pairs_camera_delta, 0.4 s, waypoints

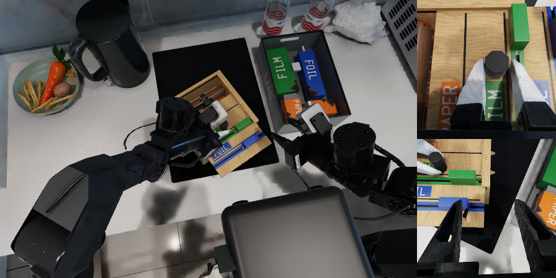R 173 -18 587, -48 -47 74, 81 -56 18, 44. L 35 -32 668, 66 -24 71, 55 80 -24, 20. Camera 743, 0 -29 -96

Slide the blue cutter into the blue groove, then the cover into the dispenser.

R: position x=+0 y=+0 z=+0 rotation rx=-0.1 ry=+0.0 rz=+0.1 grip=-1 | L: position x=-7 y=-11 z=+4 rotation rx=-0.1 ry=+0.2 rz=+0.0 grip=-20
